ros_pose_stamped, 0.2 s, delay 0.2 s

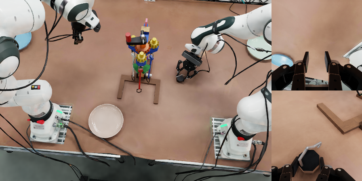R 311 -232 16, -59 41 -70, 56 83 1, 48. L 380 396 238, -11 36 -92, -92 -40 -4, 36. Camera -283 21 1153, 39 2 -92, 8 -100 1
right_pose: {position: {x: 0.3106, y: -0.2318, z: 0.0165}, orientation: {x: -0.270, y: -0.881, z: -0.120, w: 0.369}}
right_gripper: {position: 0.0477}
left_pose: {position: {x: 0.3798, y: 0.3963, z: 0.2375}, orientation: {x: -0.823, y: 0.534, z: 0.150, w: 0.124}}
left_gripper: {position: 0.0362}

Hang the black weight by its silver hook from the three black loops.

right_pose: {position: {x: 0.3105, y: -0.2318, z: 0.0166}, orientation: {x: -0.270, y: -0.882, z: -0.120, w: 0.368}}
right_gripper: {position: 0.0030}
left_pose: {position: {x: 0.3801, y: 0.3960, z: 0.2373}, orientation: {x: -0.823, y: 0.534, z: 0.149, w: 0.124}}
left_gripper: {position: 0.0360}
